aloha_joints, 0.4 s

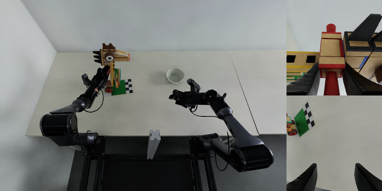R joints 12 61 -33 45 46 3, 216 -148 190, 36 56 -75, -21 -73 -65, 50. L joints 1 79 -22 28 -51 -100, 370 233 249, 94 -33 -7, 2 -15 99, 30. Camera -170 16 934, 48 1 -88, 2 -100 0
[0.025, 1.380, -0.387, 0.487, -0.899, -1.740, 0.31, 0.206, 1.063, -0.579, 0.783, 0.801, 0.048, 0.50]

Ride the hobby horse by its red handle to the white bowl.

[-0.173, 1.404, -0.416, 0.235, -0.820, -1.601, 0.00, 0.206, 1.063, -0.579, 0.783, 0.801, 0.048, 0.51]
